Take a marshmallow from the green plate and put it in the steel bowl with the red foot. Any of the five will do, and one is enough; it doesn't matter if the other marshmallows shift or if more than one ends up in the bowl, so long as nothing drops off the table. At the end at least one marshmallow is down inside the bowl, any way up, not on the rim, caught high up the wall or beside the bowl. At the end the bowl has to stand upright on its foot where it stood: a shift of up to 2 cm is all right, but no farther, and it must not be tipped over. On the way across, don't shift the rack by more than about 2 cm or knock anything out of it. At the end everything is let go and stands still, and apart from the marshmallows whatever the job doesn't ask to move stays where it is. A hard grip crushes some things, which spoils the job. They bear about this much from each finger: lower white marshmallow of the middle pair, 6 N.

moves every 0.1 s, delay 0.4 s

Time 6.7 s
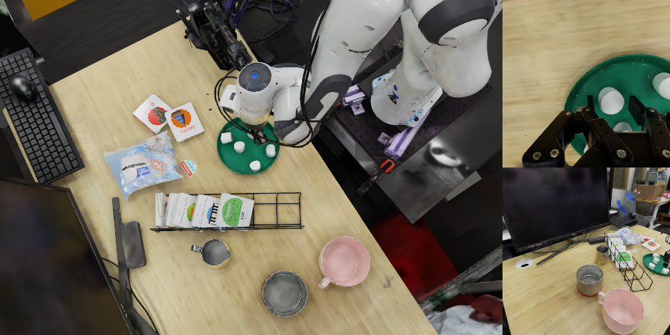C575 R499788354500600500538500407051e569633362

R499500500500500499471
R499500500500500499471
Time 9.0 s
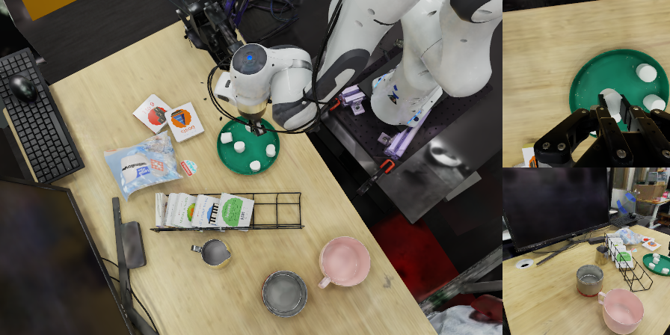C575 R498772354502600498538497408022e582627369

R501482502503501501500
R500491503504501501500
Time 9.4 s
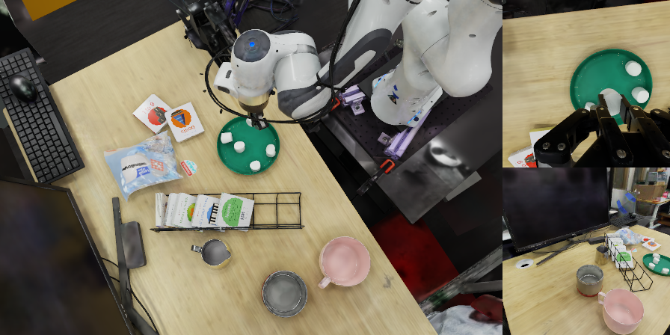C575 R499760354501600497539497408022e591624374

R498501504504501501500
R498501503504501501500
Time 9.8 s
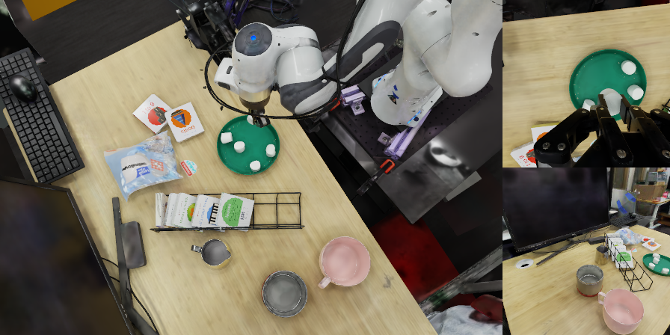C575 R499756354501600497539496408022e594624375

hold
hold
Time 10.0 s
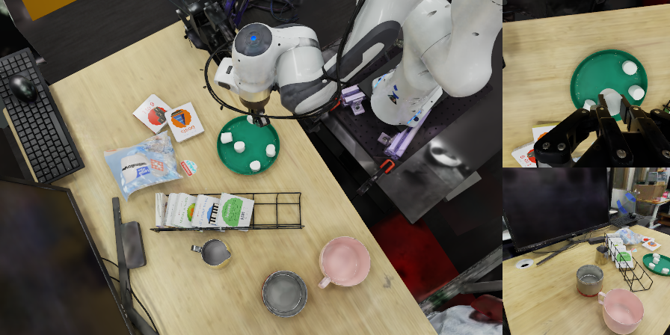C575 R499756354501600498539498408022e594624375

hold
hold
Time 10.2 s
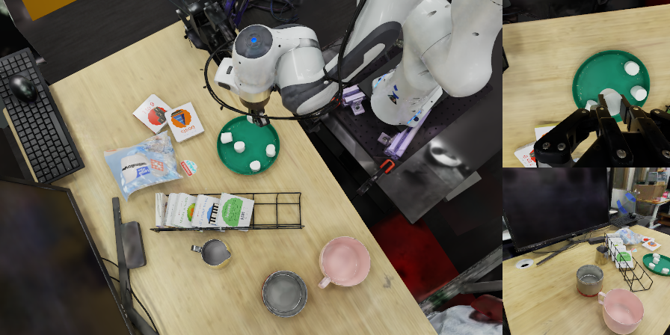C575 R499756355501600499539499408022e594624375

hold
R496500493501500501500e497501497
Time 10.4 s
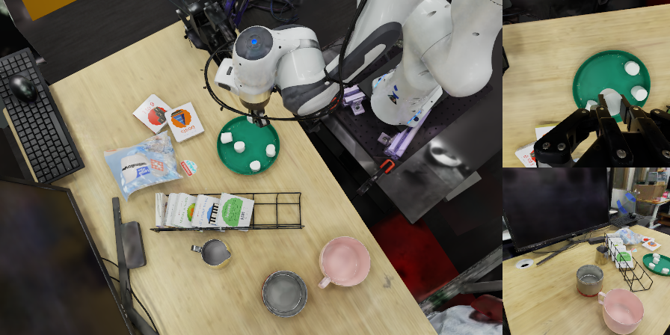C575 R499756354501600500538500408022e594624375

R488497474502498501500e489502490
R477494442503496502500e478505478
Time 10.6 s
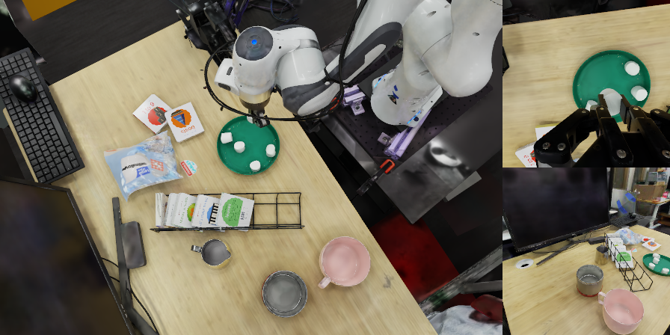C575 R499756354501600500538500408022e594624375

R470493402504493502500e465509463
R473497364505491501500e453516448
R481505394504494499500e457515456
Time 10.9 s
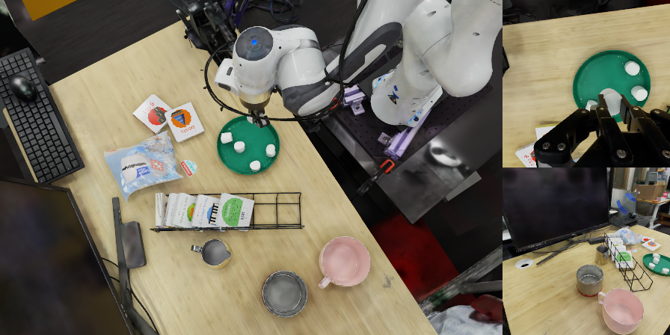C575 R499756353500600500538500408022e594624375

R491511377503493498500e455521447
R507514359502492498500e458527439
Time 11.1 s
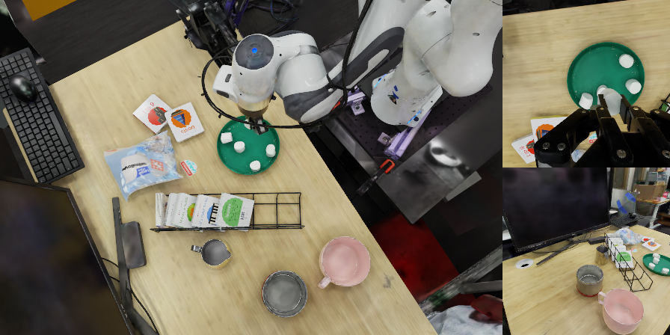C575 R496754346498600501540502408022e593624373

R508511391502494498500e468523452
R527512372501493497500e472528446
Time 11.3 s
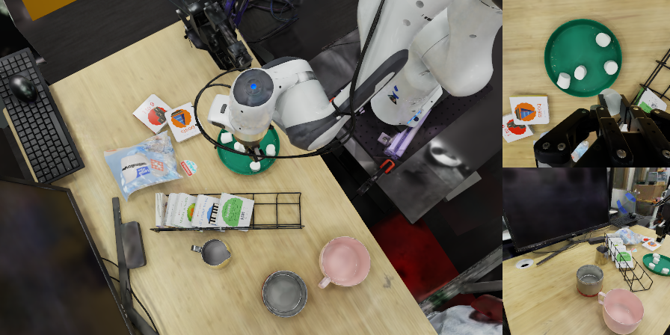C575 R494751326495600502544504410022e589625368

R543514367499493496500e476531444
R534511400499495496500e481526457
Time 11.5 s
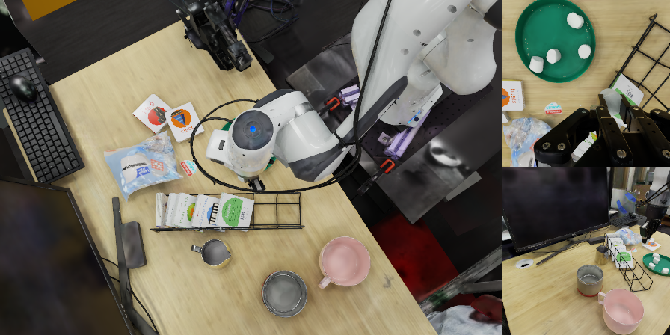C575 R494752303495600503548505412022e583628359

R544512400499495496500e484528456
R544512415499496495500e487527461
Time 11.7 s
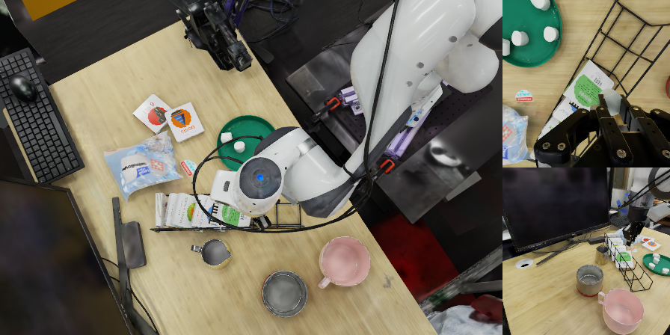C575 R498753284495600503551505414022e580631352

R537510432499497495500e489523468
R522509456500498496500e491518478
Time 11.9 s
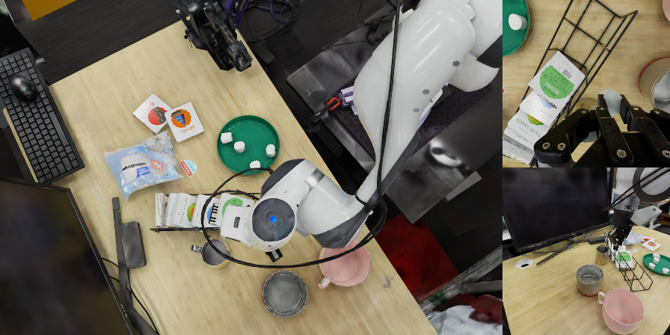C575 R503753270495600502553504416022e578633347

R508507478501499497500
R498506492
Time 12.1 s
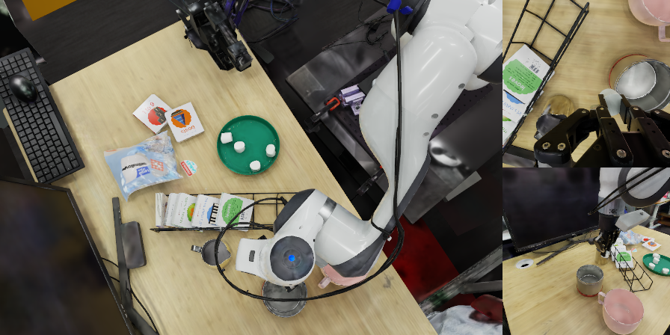C575 R511754255497600501556502417022e577636341

R497504497
R498504498
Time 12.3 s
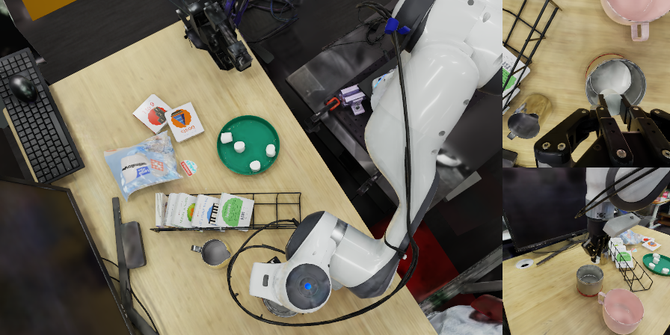C575 R517755245498600500557501418022e577639337

R498505499
R498505498
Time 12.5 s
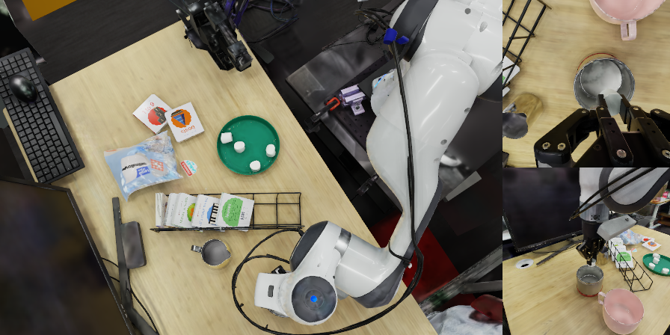C575 R519756242498600500558501418022e577640335

R499504497
R501503497
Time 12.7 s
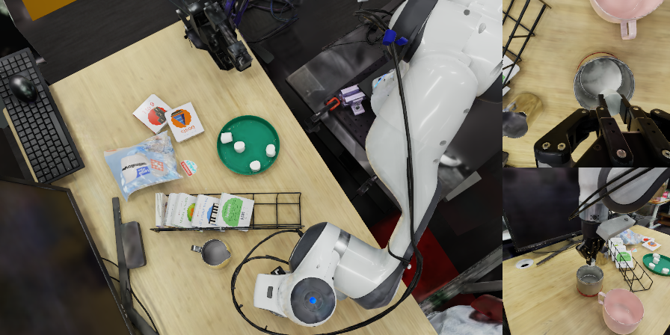C575 R518756242498600500558501418022e576641335

R502501498
R502499499
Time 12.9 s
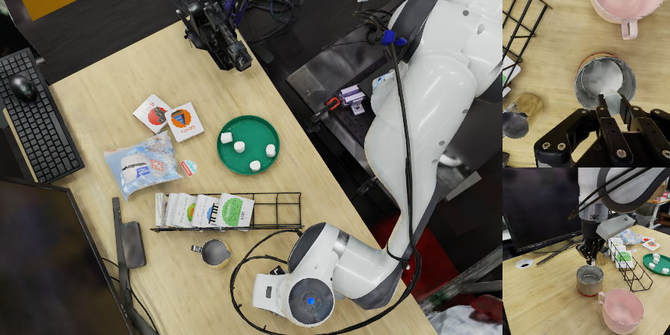C575 R518756242499600501557501418022e576641335

R502498500
R501498501
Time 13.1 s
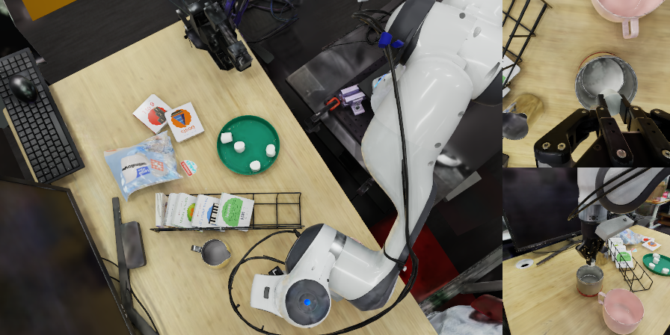C575 R517757242500600501557501418022e575642334

R501499502
R500499502
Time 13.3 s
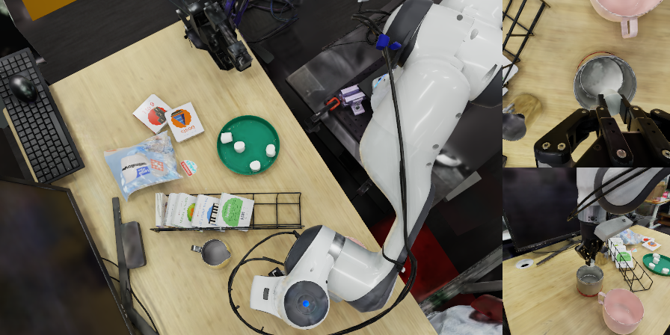C575 R518757241500600501557501418022e574642334

R500499502
R500499502
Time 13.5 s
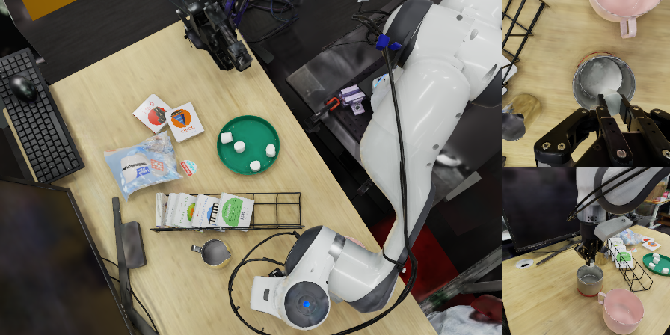C575 R518757241500600501557501418022e574642334

R501499502
R501499502
R501499501
R500523500e495507494
R499567500e483524480
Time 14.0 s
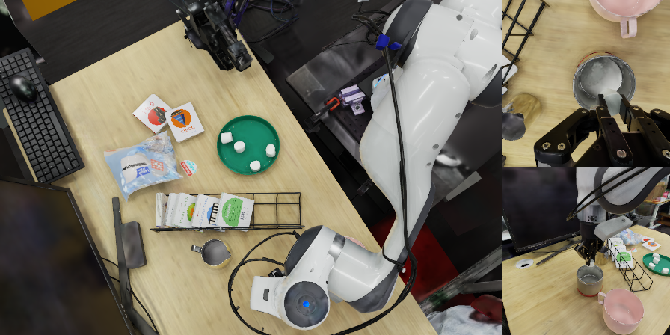C575 R518757241500600501557500418022e574642334

R499590500e477533474
R497579498e479531476
R496552496
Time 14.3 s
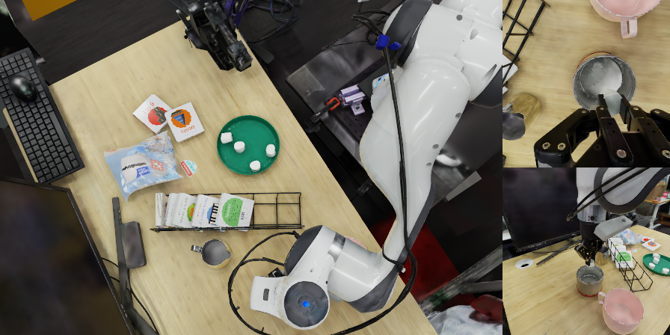C575 R518757241500600501558501418022e574642334

R495521495
R494501493498501502500
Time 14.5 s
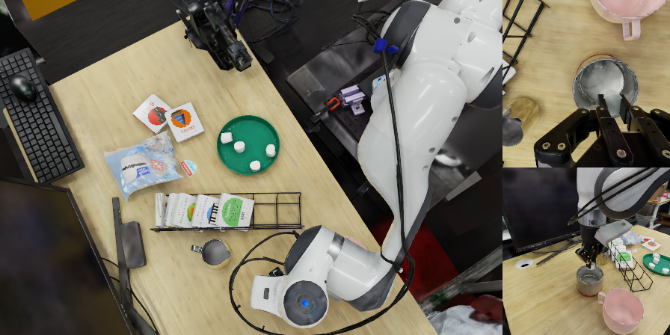C575 R518763242501600501558501418022e573644332

R494495493498501502500
R495496495498501502500
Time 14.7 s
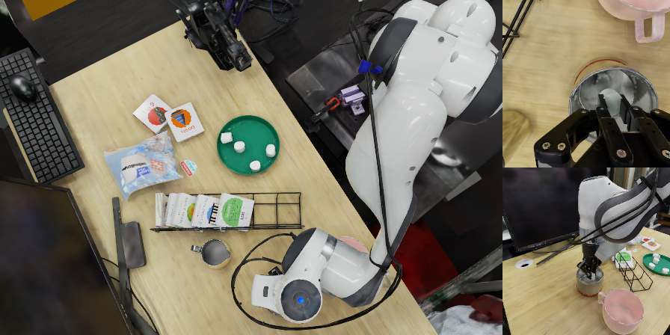C575 R519780243502600502558501419022e569649328

R497499497
hold
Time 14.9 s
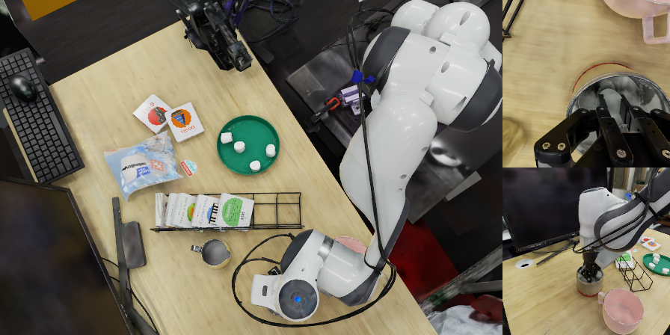C575 R519781242502600502558500419022e568651327

hold
R501501501
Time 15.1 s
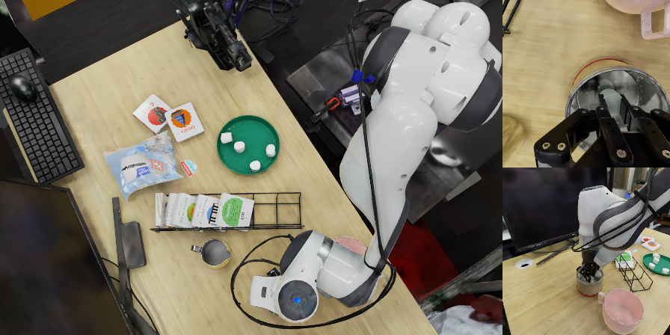C575 R518780241501600501558500419022e568651327

R502501501
R502501502
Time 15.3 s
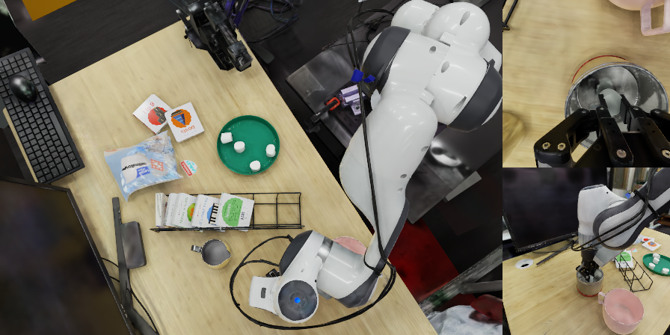C575 R517780241501600500558500419022e568651327

R502501502
R502501502
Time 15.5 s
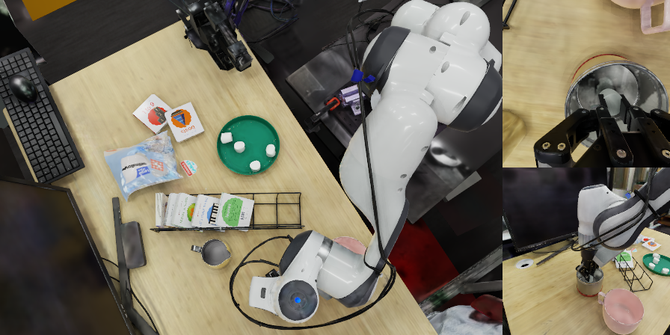C575 R517779241500600500558500419022e568651327

hold
hold
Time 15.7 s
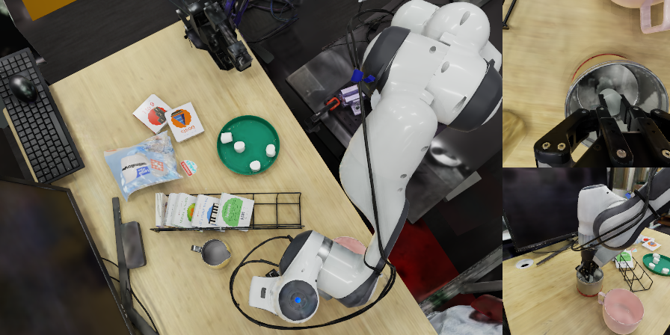C575 R517779241500600500558500418022e568651327

hold
hold
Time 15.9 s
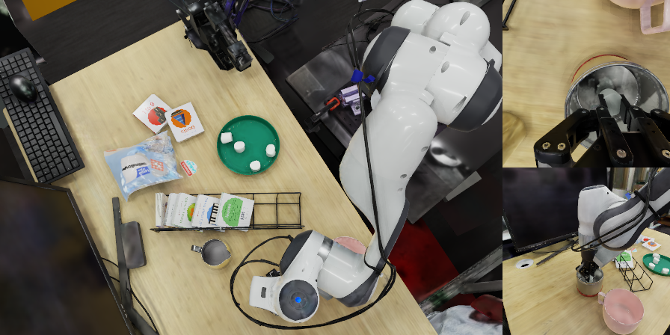C575 R517780241500600500558500418022e568651327

hold
R500499500500500500518
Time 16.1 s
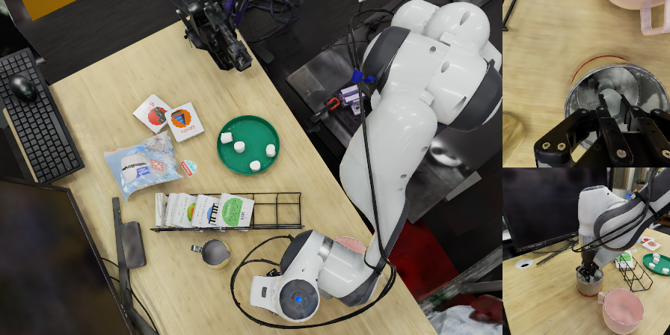C575 R517780241500600500558500418022e568651327

R500499500500500500518
R500500500500500500518
R500500500500500500506
hold
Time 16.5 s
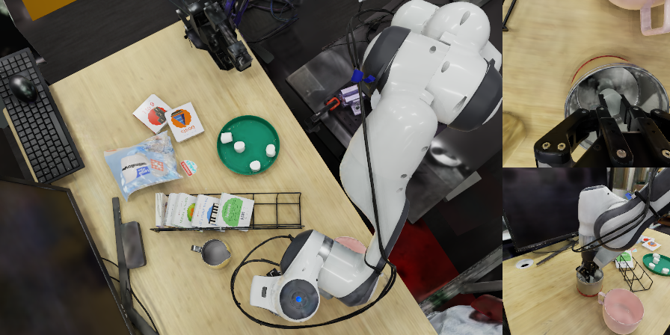C575 R517780241500600500558500418022e569650327

hold
hold
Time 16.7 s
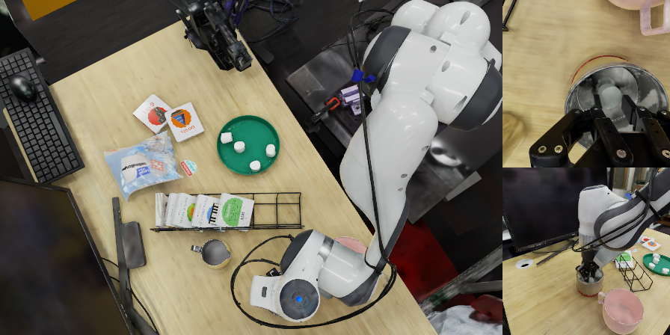C575 R517780241500600500558500418037e569650327

hold
hold
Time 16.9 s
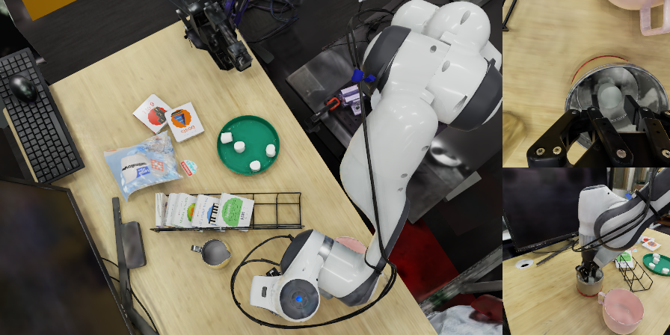C575 R517780241500600500558500418040e569650328

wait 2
R500490500
R500480500
R500469500
R501461502
R502457504
R503457504
R504464503502500498540
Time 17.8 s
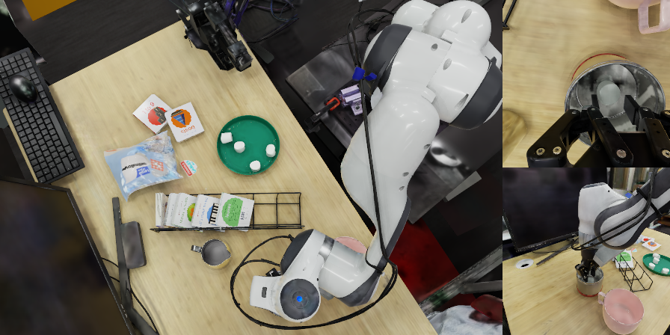C575 R517777240499600499558500418040e569649328

R504471503502500498540
R504483501501500498540
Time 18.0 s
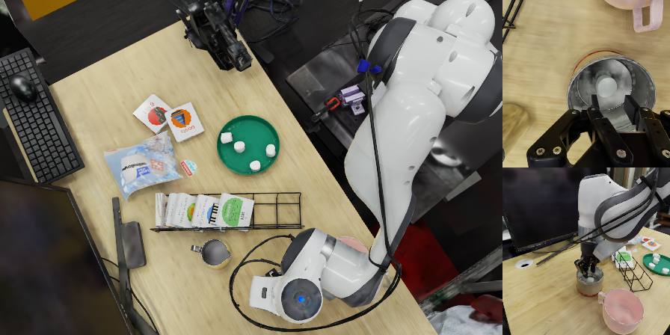C575 R516770240499600499558500418040e571646331

R503492500501500498535
R503498499501501497523
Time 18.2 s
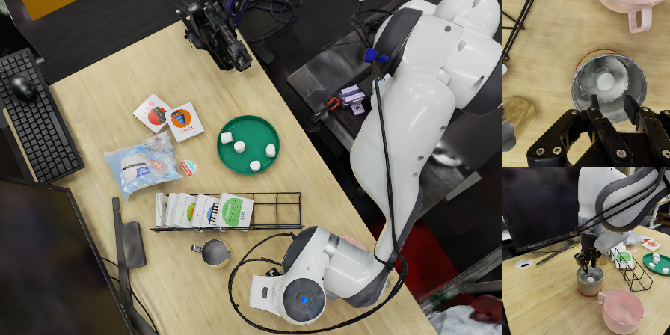C575 R516765241498600499558500418040e572645332

R504501500501501497511
R503501499501500497500
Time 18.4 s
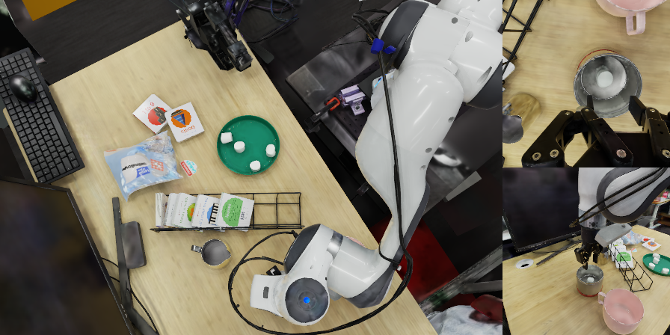C575 R517760241498600500558501418059e573643334

R503501499
R503501498
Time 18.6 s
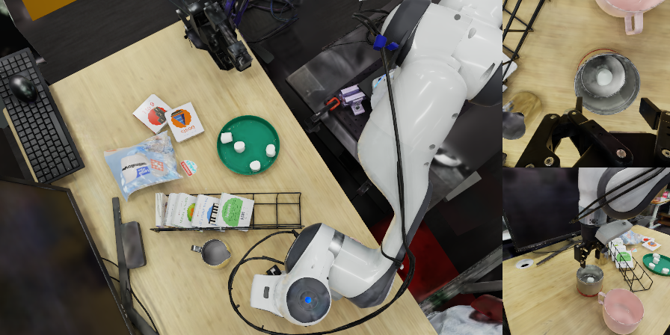C575 R517759241498600500558501418082e574642334

R502500496
R501500495
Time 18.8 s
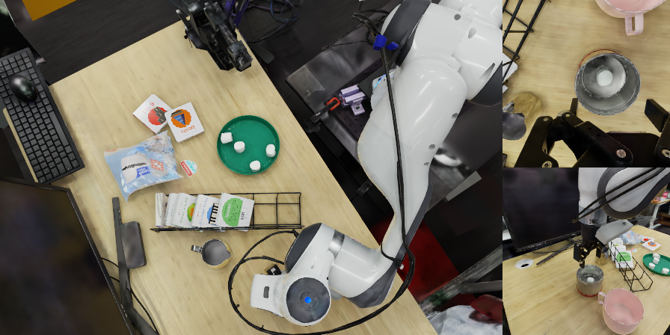C575 R517759242498600500558501418087e574642334

R501500495
R500501496
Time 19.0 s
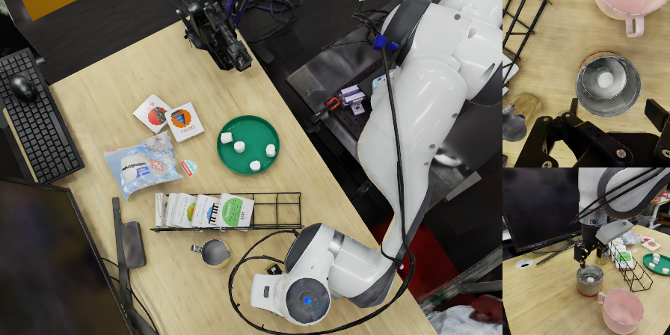C575 R517759242498600501558502418087e574642334

R500503497
R499503498
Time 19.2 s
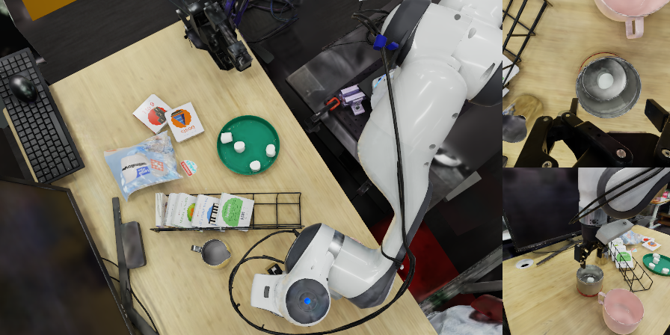C575 R517759242499600501557501418087e574642334

R499503499
hold
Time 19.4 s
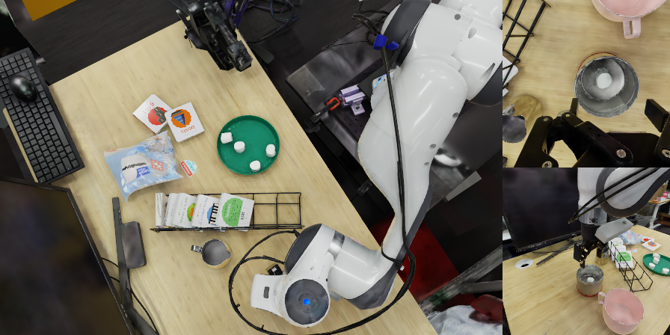C575 R518758242500600501557501418087e574642334

hold
hold
